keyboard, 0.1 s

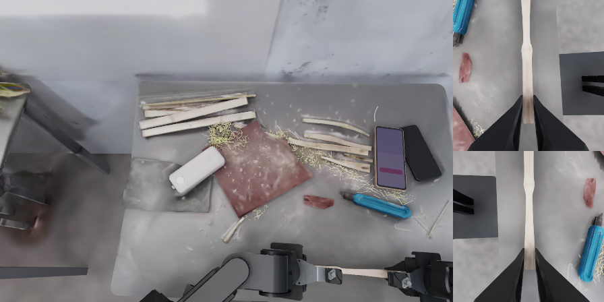R 342 704 -14, -40 91 10, 7 -8 99, 17. L 142 709 -2, 46 89 3, -7 7 -99, 17. Camera 764, -2 93 37, 100 3 0

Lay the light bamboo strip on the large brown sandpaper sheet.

R> a3 r2 w8 i1 x17 L> a3 r2 w8 i1 x17
